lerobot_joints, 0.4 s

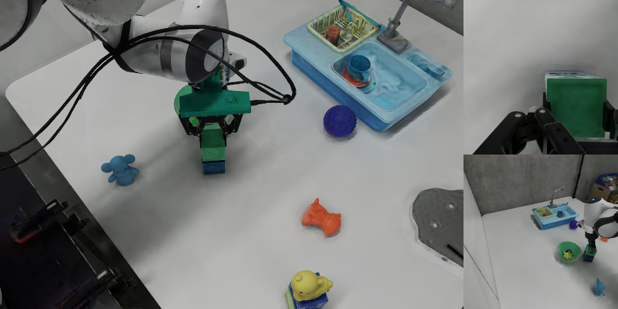R joints -5 42 9 -110 -28 138 -26, 562 11 100, -16 -20 -97, -78 62 0, 50. Camera 251 -391 826, 37 40 -84, 74 -68 0
{"j1.pos": -5.2, "j2.pos": 42.3, "j3.pos": 9.0, "j4.pos": -110.2, "j5.pos": -27.7, "j6.pos": 138.1, "j7.pos": -25.6, "grip.pos": 57}

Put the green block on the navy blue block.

{"j1.pos": -5.4, "j2.pos": 41.7, "j3.pos": 9.3, "j4.pos": -110.5, "j5.pos": -26.6, "j6.pos": 137.3, "j7.pos": -26.5, "grip.pos": 11}
